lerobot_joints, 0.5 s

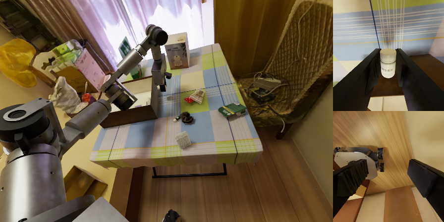R joints 136 -70 -54 -107 13 149 -8, 439 -445 -1, -30 2 -95, 1 -100 -2, 72. L joints -4 51 -57 -61 -51 115 37, 730 479 90, -6 12 -99, -91 -41 0, 23. Base. Head 35 55. Camera 291 27 596, 44 51 -74, 50 -82 -27
{"right_j1.pos": 135.6, "right_j2.pos": -70.0, "right_j3.pos": -53.6, "right_j4.pos": -106.6, "right_j5.pos": 13.4, "right_j6.pos": 148.6, "right_j7.pos": -7.6, "right_grip.pos": 100, "left_j1.pos": -4.0, "left_j2.pos": 50.7, "left_j3.pos": -57.0, "left_j4.pos": -60.9, "left_j5.pos": -50.5, "left_j6.pos": 114.7, "left_j7.pos": 36.8, "left_grip.pos": 32, "forward.pos": 0.0, "left.pos": 0.0, "turn_left.pos": 0.0, "pan.pos": 34.7, "tilt.pos": 54.6}

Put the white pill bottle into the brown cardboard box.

{"right_j1.pos": 135.6, "right_j2.pos": -70.0, "right_j3.pos": -53.6, "right_j4.pos": -106.6, "right_j5.pos": 13.4, "right_j6.pos": 148.6, "right_j7.pos": -7.6, "right_grip.pos": 100, "left_j1.pos": -7.8, "left_j2.pos": 38.7, "left_j3.pos": -57.6, "left_j4.pos": -72.4, "left_j5.pos": -57.3, "left_j6.pos": 121.5, "left_j7.pos": 69.9, "left_grip.pos": 25, "forward.pos": 0.0, "left.pos": 0.0, "turn_left.pos": -0.1, "pan.pos": 34.6, "tilt.pos": 54.6}
